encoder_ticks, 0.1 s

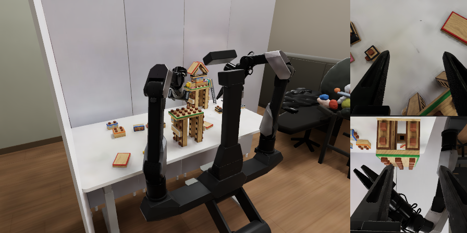R joints 20 83 -71 56 40 118, 188 -153 225, 3 70 -71, -100 4 0, 50. L joints -47 103 -81 17 8 1, 330 20 205, 58 -47 -66, -67 -74 -6, 64. Camera -638 602 613, 79 -45 -41, -49 -87 0
2270,2993,1237,2685,2509,3396,50,1515,3224,1131,2241,2139,2057,64

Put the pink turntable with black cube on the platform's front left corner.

2270,2993,1237,2685,2509,3396,52,1604,3286,1065,2270,2012,2174,64
